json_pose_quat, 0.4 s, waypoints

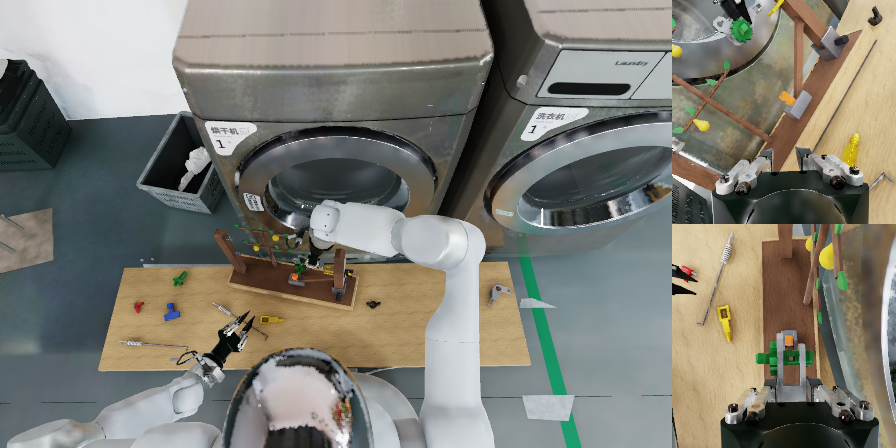R 518 53 345, 3 25 -97, 97 -24 -4, 30. L 386 251 237, 82 -47 -33, -54 -46 -71, 25. Camera 41 -41 1491, 47 1 -88, -3 -100 -2
{"right": {"position": [0.518, 0.053, 0.345], "rotation": [0.092, -0.782, -0.610, -0.089], "gripper": 0.030}, "left": {"position": [0.386, 0.251, 0.237], "rotation": [0.094, -0.633, 0.513, -0.572], "gripper": 0.025}}

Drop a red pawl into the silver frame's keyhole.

{"right": {"gripper": 0.000}, "left": {"position": [0.345, 0.329, 0.181], "rotation": [-0.072, -0.749, 0.387, -0.533], "gripper": 0.026}}
